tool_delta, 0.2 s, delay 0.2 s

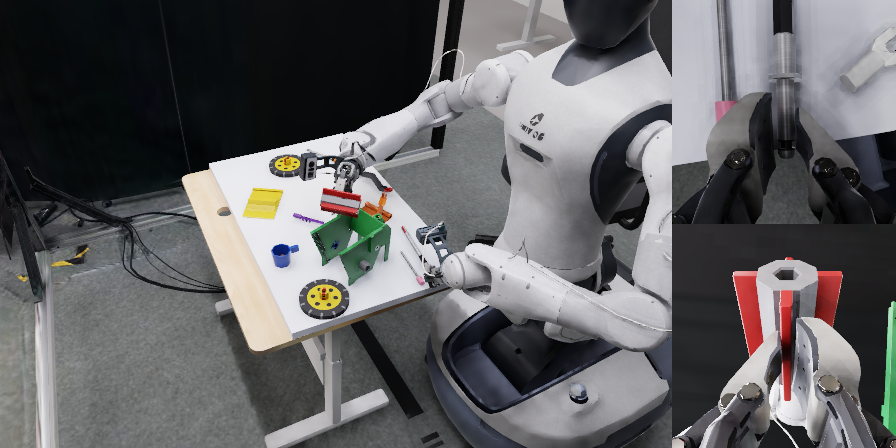R 5 744 1023, -21 -11 -97, -11 99 -9, 6. L 251 951 965, -15 73 67, 96 -6 27, 11. Camera 971, 0 63 78, 100 0 0

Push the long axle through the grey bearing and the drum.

R500498500494502503494 L508502489500500500489
